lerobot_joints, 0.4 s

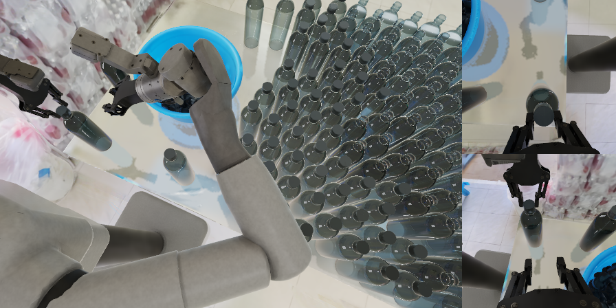R joints 78 52 -64 -106 52 38 66, 337 -10 293, -16 79 -59, 98 20 -1, 35. L joints -118 70 97 -128 -52 63 -65, 282 142 233, 4 -38 -92, -100 -9 0, 29. Camera 164 -384 788, 31 14 -94, 40 -92 0
{"right_j1.pos": 77.6, "right_j2.pos": 51.7, "right_j3.pos": -63.7, "right_j4.pos": -106.1, "right_j5.pos": 52.0, "right_j6.pos": 37.9, "right_j7.pos": 65.7, "right_grip.pos": 48, "left_j1.pos": -117.6, "left_j2.pos": 70.0, "left_j3.pos": 96.9, "left_j4.pos": -128.3, "left_j5.pos": -51.7, "left_j6.pos": 63.0, "left_j7.pos": -64.9, "left_grip.pos": 39}

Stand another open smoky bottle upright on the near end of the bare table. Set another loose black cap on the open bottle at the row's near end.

{"right_j1.pos": 77.6, "right_j2.pos": 51.7, "right_j3.pos": -63.7, "right_j4.pos": -106.1, "right_j5.pos": 52.0, "right_j6.pos": 37.9, "right_j7.pos": 65.7, "right_grip.pos": 48, "left_j1.pos": -123.1, "left_j2.pos": 70.5, "left_j3.pos": 104.6, "left_j4.pos": -128.6, "left_j5.pos": -54.2, "left_j6.pos": 60.5, "left_j7.pos": -62.0, "left_grip.pos": 16}
